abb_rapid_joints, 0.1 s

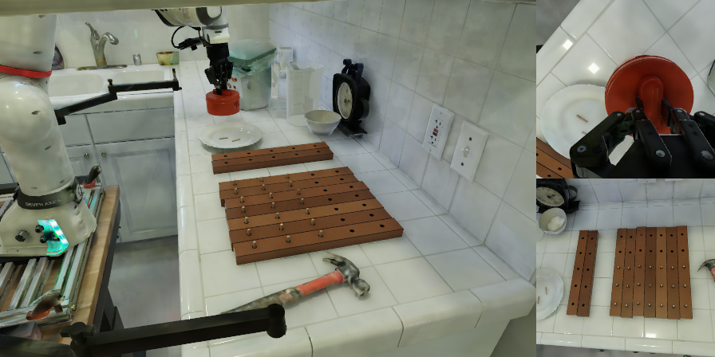R joints 21 19 25 -106 -13 123 94, 460 434 125, 3 -1 -100, 67 74 1, 27. Camera 344 -796 500, 19 83 -52, 97 -23 0
MoveAbsJ [21.1,18.9,25.2,-105.6,-12.6,122.9,94.1], vmax, fine, tool0;
g_MoveTo 27.5;

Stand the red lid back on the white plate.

MoveAbsJ [16.3,13.5,25.7,-112.6,-8.4,124.6,87.3], vmax, fine, tool0;
g_MoveTo 0.3;
